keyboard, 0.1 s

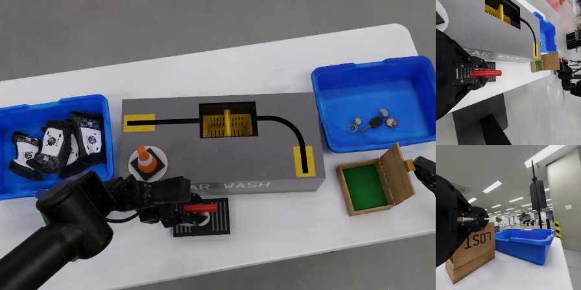R 448 968 332, -66 -6 75, -11 99 -2, 4. L -40 1018 237, 64 77 3, 2 3 -100, 21. Camera 1118, 0 93 36, 100 0 0

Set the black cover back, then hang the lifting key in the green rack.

R> d2 f1 j1 x4 L> x21
